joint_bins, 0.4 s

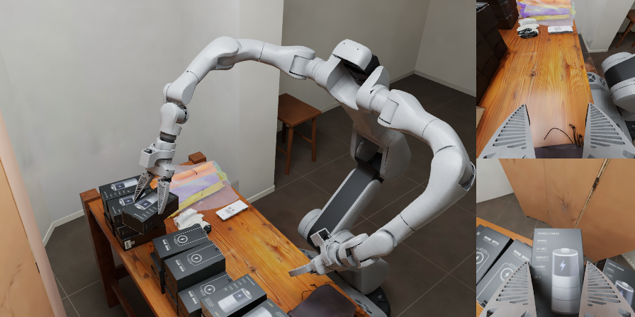R joints 59 -40 -123 -74 116 -46 -9, 719 -212 285, 45 15 -88, 37 -93 4, 102. L joints -61 80 160 -105 -35 -14 -37, 344 204 116, 1 -64 -77, -100 -1 0, 110. Base. Head 0 49. Camera 1180 1017 1353, -47 -68 -56, -83 56 0

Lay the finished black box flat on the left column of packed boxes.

113 122 135 185 166 112 97 211 128 128 128 128 128 128 128 237 128 128 128 128 128
